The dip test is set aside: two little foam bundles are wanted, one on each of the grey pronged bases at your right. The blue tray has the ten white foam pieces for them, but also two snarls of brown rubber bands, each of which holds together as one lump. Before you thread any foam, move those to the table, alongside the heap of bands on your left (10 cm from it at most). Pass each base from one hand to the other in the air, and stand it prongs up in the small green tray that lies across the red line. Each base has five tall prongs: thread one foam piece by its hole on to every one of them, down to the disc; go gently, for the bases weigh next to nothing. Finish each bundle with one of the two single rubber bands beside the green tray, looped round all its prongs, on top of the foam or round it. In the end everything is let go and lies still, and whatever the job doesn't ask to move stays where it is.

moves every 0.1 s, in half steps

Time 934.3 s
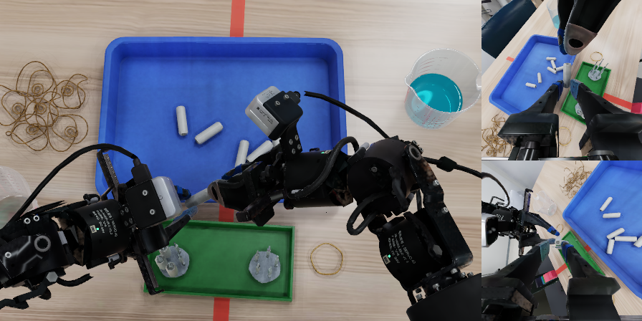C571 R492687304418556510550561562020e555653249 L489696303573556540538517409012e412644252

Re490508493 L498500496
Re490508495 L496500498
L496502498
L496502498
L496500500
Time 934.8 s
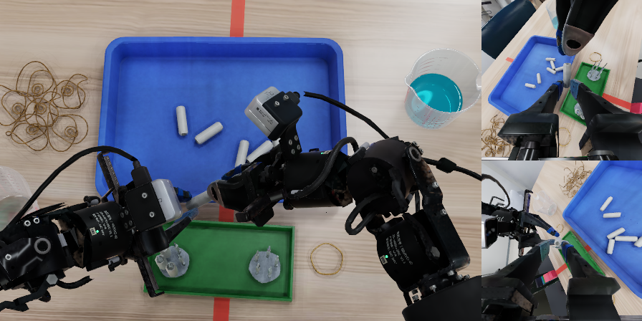C571 R492687304418556510550561562020e554654248 L489696302573555540538517409012e412644252

hold
hold
hold
hold
hold
R498508496500498496500
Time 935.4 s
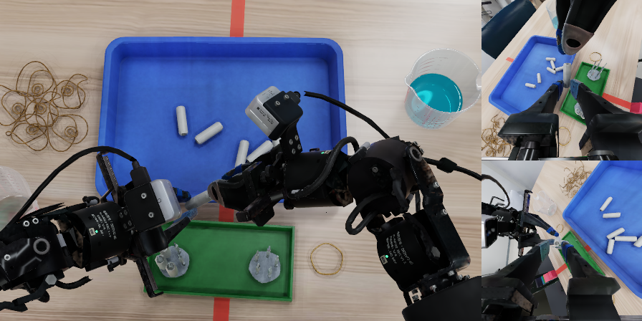C571 R492687304418556510550561562020e554654248 L488696302573555540538517409012e412644251

R496512496500498494500
R494510498
R492510496
R492510498
R490512499
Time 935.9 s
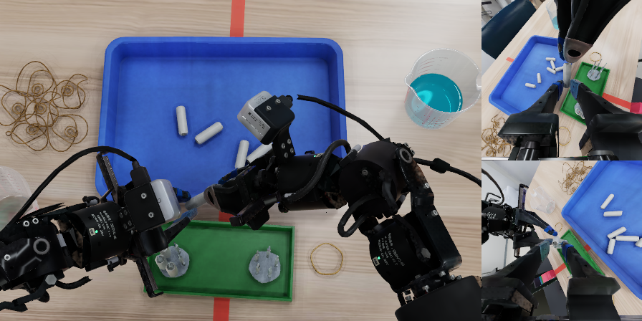C571 R491690303420559509551559563020e553655248 L488696302573555540538517409012e412644251

R490512499
R494508498
R498502498
hold
hold
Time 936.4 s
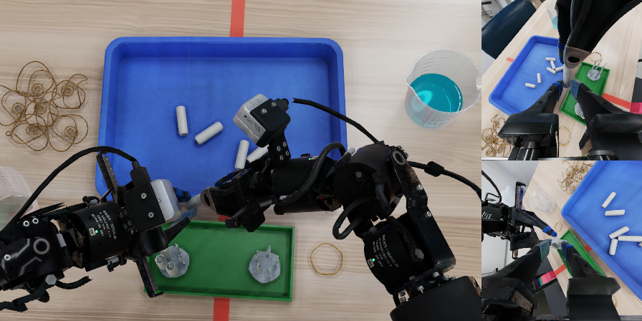C571 R490691303420559509551560562020e552655248 L488696302573555540538517409012e412644251

R500500500500500500488
R500500500500500500488
R500502502500500498495
hold
hold
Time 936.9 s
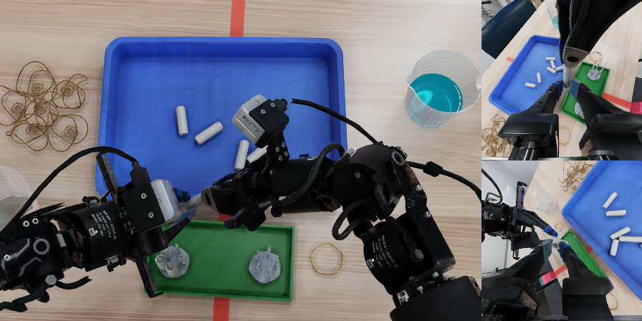C571 R490691303419559509550560562012e552655248 L488696302573556540538517409012e412643251

hold
R500500500500500500505
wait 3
L500500500502500500514
L500500500502500500507
hold
hold
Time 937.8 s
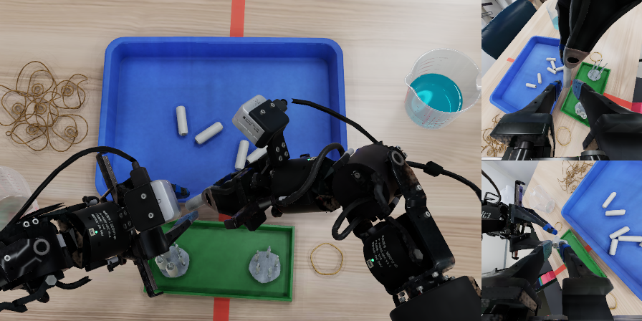C571 R490691303420559509551559562012e552655248 L488696302573555541538517409020e412643251

hold
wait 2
R508490502 L490492495
R516482505 L479484489
R528478502507494486500 L472484496492486500500
R536472500512488471500 L470484506484472501500
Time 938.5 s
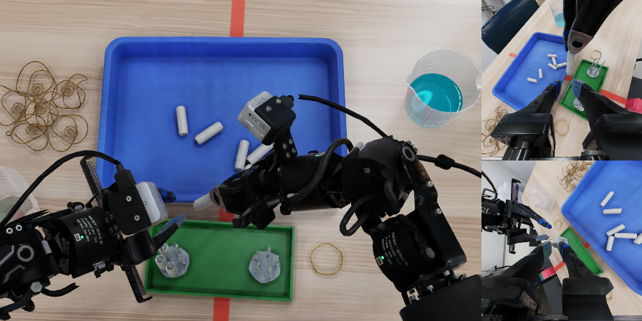C571 R492689303421561508551558563012e554654248 L485694301571556542541516410019e409641250

R535474490516486467500 L477494521482470501500
R535478482516484469500 L486502531482470501500
R536488470514484467500 L490508541482468501500
R536492470516484467500 L499510542484468499500
R532498466516484467500 L499512544484468501500
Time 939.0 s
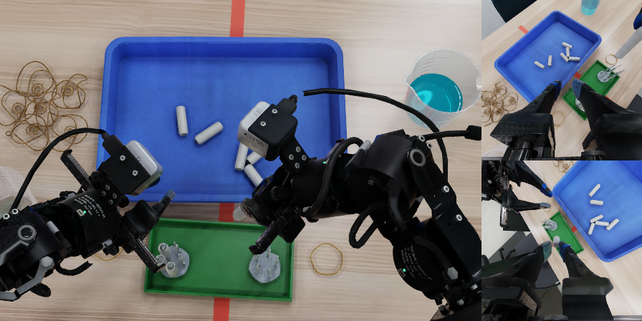C571 R503684298443582509556530577012e562649248 L480696308554567550567501426019e412643251

R530506464514484467500 L499514542482468501500
R528514460512484469500e532474496 L501512542484468499500
R526518462512484469500e530472498 L501514542484466499500
R520526475514482467500 L502518540482468501500
R511534481514482469500 L505518542482468501500
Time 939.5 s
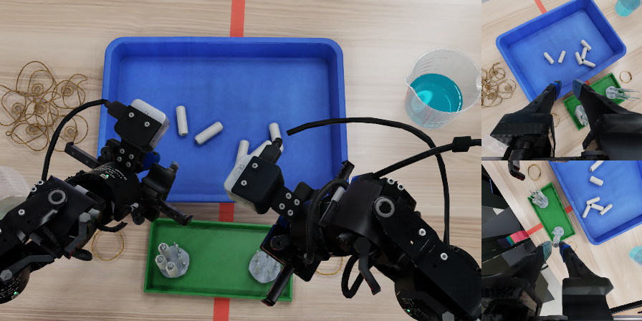C571 R510690290468594514549504587012e567645246 L479701318538576552586493449019e420650255

R505538488507490482500 L503518542482468501500
R496536492 L502518540482468499500
R500524498e502496504 L502520538482466499500e553520523
R500510496e506492506 L502522538482466501500e557518523
L504524536482468501500
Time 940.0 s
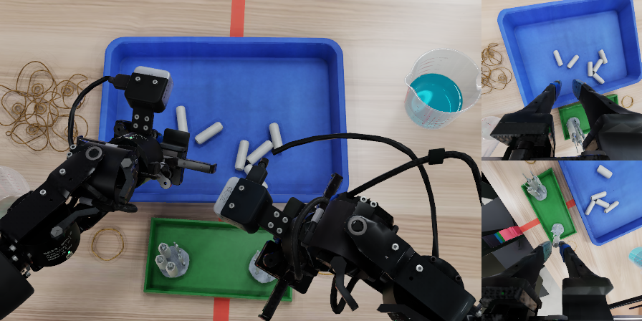C571 R510696288472595514546501589012e566646247 L480706325524584548596487475019e431654261

R502500504 L504522536482468501500
L504526532482466501500
L504526530482468501500
L503516518488482499500
L501516514490484499500e537500510
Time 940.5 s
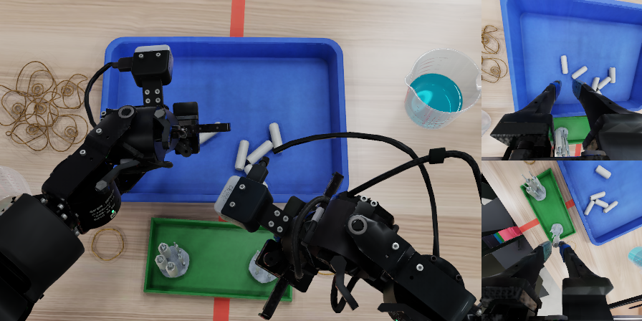C571 R510696289472595514547500588012e566645247 L479713333510591540599488503019e444654268

Re506490508 L501520510490480501500e543498511
Re508490507 L508520507488480499500
L504512508492488498500
L502508508498494500500
L502512506
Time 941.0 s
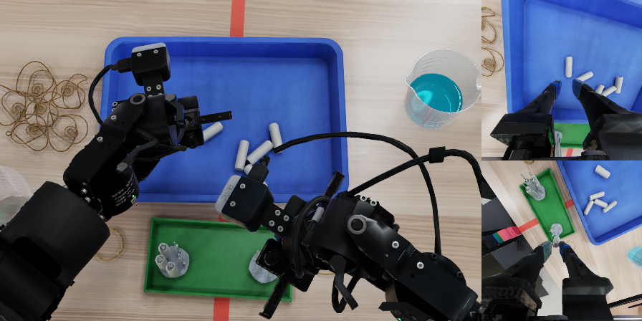C571 R510696289473595515547500588012e567644248 L479717334505594535598490515019e451653271

L506512504
L504512506
L506510506
L506504504
L506498502
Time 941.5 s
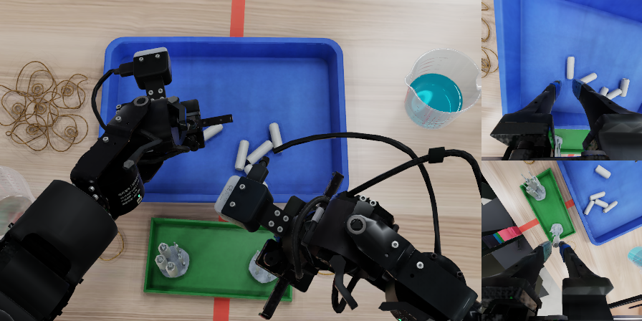C571 R510696289473595514547500588012e567644248 L479720334504594535598490515019e453653271

L506496504
L506496504
L506496504
L506496504
L504496504
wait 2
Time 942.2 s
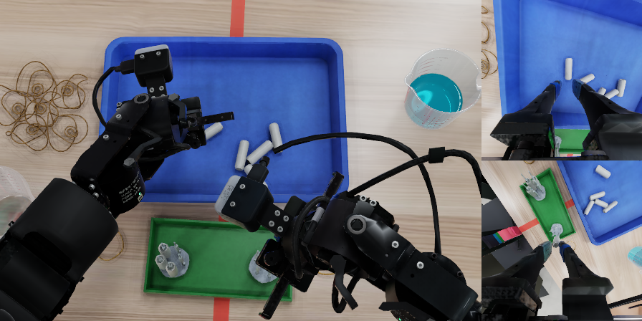C571 R510696289473595514547500588012e567644248 L480719335505594535598489515019e453653272

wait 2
R502500500 L504506508
R506500498 L509510513500498500500
R506500498 L507508512
R502502498 L500510506
R498502498 L498514504
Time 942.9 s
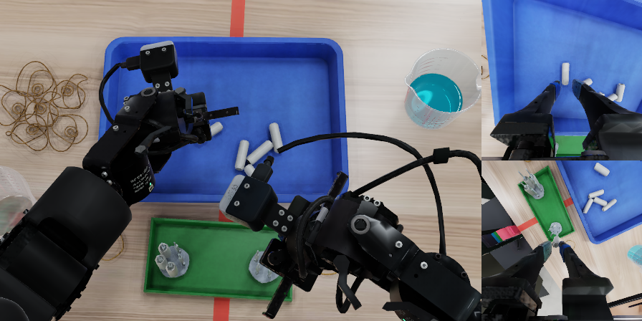C571 R511696289473595515547500588012e568644248 L481721337505593535598489516019e457650274

R498504498 L498516502
R500506498 L498516502
R500506496 L496512500
R498504496 L498506498
R498504496
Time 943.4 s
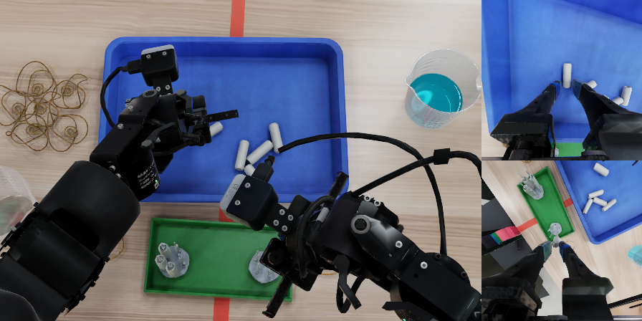C571 R511696289473595515548500588012e568644248 L481724337505594535598489516019e460649276

R500504496
R500502496
R500502496
hold
hold
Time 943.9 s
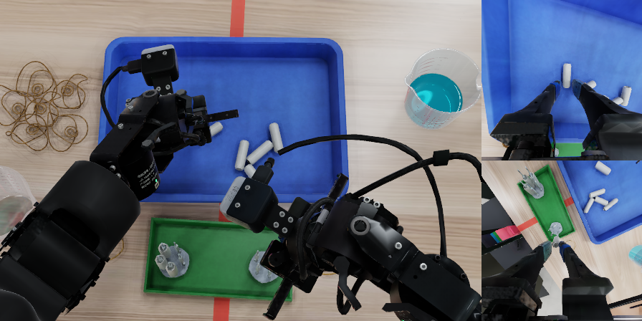C571 R511697289473595515547500588012e568644247 L481724337505594535598489516019e460649276

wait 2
R498500498
hold
R498504498
R498506498
R498508498
R498508500
R498508500
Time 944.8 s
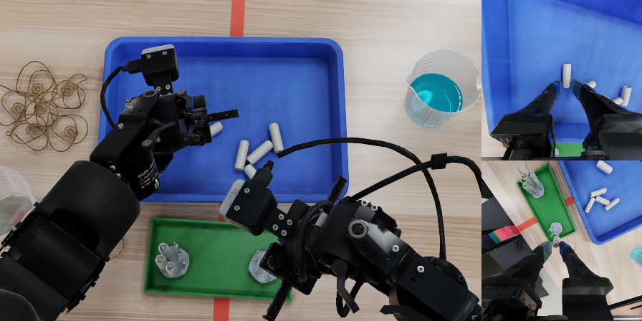C571 R511698288473595515547500588012e568644247 L481724338505594535598489516019e460649276

R498508498
R498510498
R498510498
R498510498
R500512500
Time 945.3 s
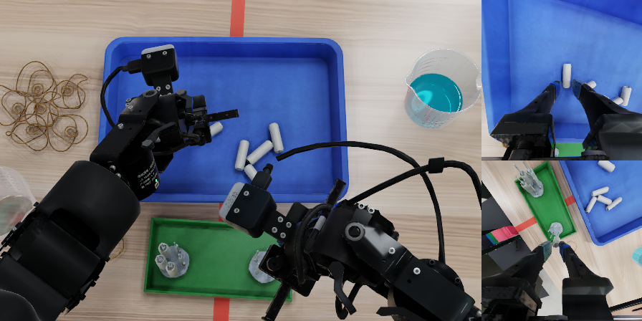C571 R511700288473595515547500588012e567645247 L481724338505594535598489516019e460649276

R498514500
R498516498
R498510498
R500512498
R498514500
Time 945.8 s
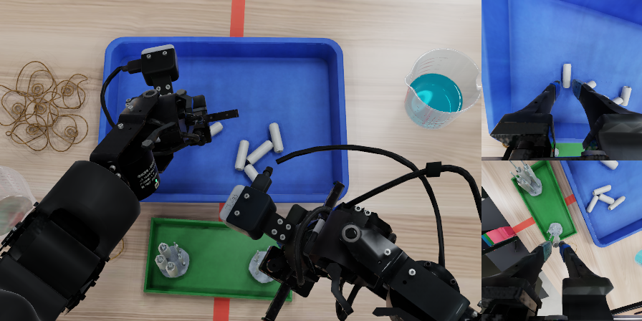C571 R511703288473595515547500588012e567645246 L481724338505594535598489516019e460649276

R498512498
R498510500
R500514502
R500512500
R500506498
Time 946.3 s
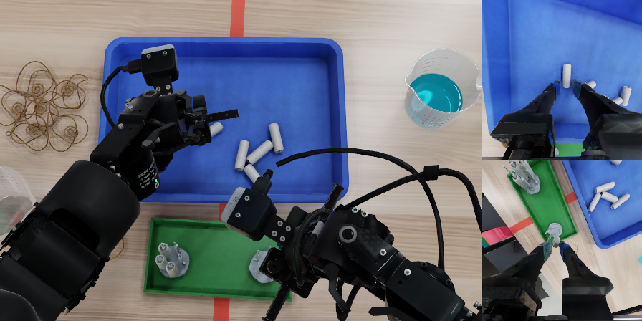C571 R511706289473595515547500588012e566646246 L481724338505594535598489516019e460649276

hold
hold
hold
R498500500500500500514 L500500500500500500489
R498500500500500500509 L500500500500500500489
L500500500500500500495
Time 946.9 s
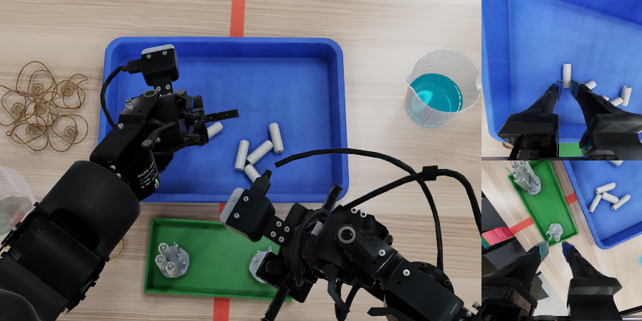C571 R511706288473595515547500588022e566646246 L481724338505594535598489516012e460649276

hold
hold
hold
L500480498500500500506
L500460494
L498450492518506501500
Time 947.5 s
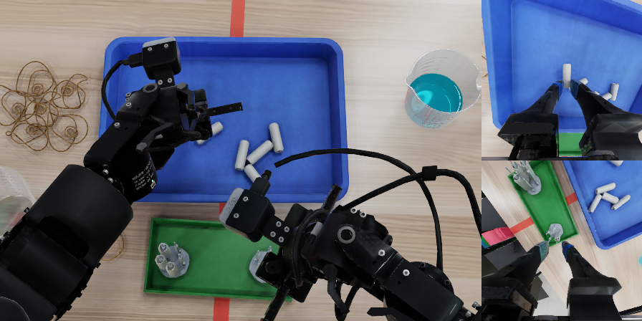C571 R511706288473595515547500588022e566646246 L483719338506594535598487517012e457650274

L493454486532512502500
L496462468534516502500
L496464466534516502500
L496468460536514504500
L495472456536514504500e469524416
